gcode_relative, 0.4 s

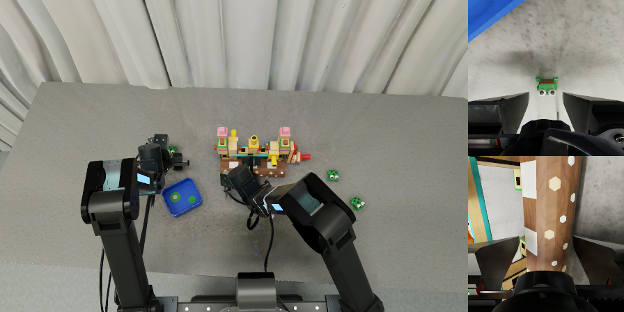R 430 -16 44, 73 -4 -68, -68 0 -73, 69. L 489 274 41, 70 -4 -71, 5 100 0, 48. Camera 55 30 936, 43 1 -90, -1 -100 -2

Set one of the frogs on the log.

T1 G91 G1 X-38.2 Y-12.5 Z23.8 A2.6 B-0.9 C1.4 S68.6
T2 G91 G1 X15.1 Y1.0 Z-15.3 A0.0 B0.0 C0.0 S49.4
